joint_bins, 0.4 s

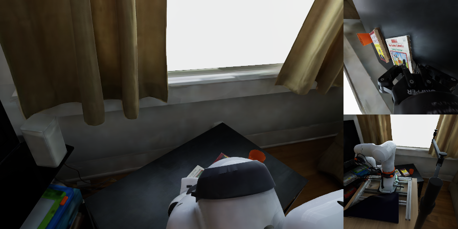R joints 79 96 -38 -108 -11 175 63, 474 88 25, 46 -58 -67, -15 70 -70, 30. Camera 26 452 863, 73 -32 -60, -36 -93 6

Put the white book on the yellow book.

125 122 125 122 110 131 139 88
